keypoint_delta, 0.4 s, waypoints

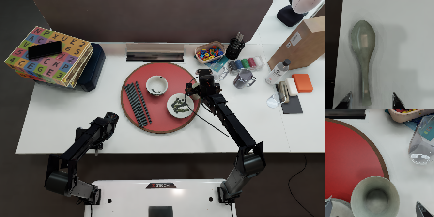R 199 866 494, 0 70 72, 100 0 1, 83. L -325 968 247, -55 84 4, -3 -7 100, 37. Camera 1024, 1 92 39, 100 -1 0

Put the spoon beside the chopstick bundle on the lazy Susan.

R503460483497504496506503496 L486503498502505483506500492
